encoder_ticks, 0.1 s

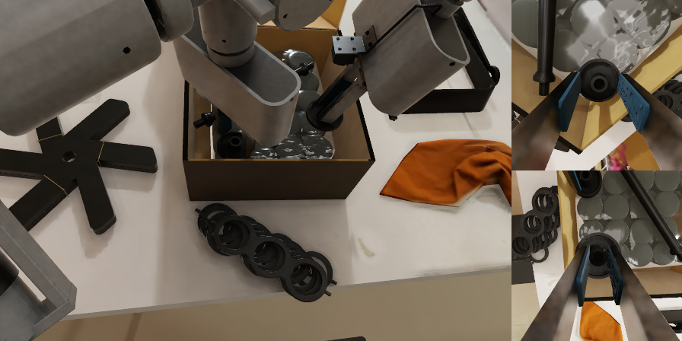R joints -21 98 55 -42 45 94 -52, 523 -47 183, 3 31 -95, 99 -11 0, 18. L joints -145 -108 150 -56 -38 91 -9, 517 76 128, 9 -11 -99, -78 -63 0, 39. Camera 209 141 580, 48 -16 -86, -13 -99 12
1804,3163,2678,1574,2560,3116,1457,18,402,825,3753,1414,1618,3081,1951,39

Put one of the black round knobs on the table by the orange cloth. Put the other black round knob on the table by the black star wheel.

1804,3163,2678,1574,2560,3116,1457,0,405,823,3754,1420,1621,3074,1953,0
